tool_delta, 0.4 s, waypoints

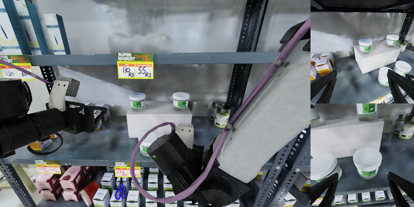R 74 295 343, 8 29 95, 99 7 -10, 89. L -198 149 341, 38 11 92, 92 1 -38, 89. Camera 377, 0 37 93, 100 1 0

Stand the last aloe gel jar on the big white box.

R487514499494499491501 L467499500500488500501
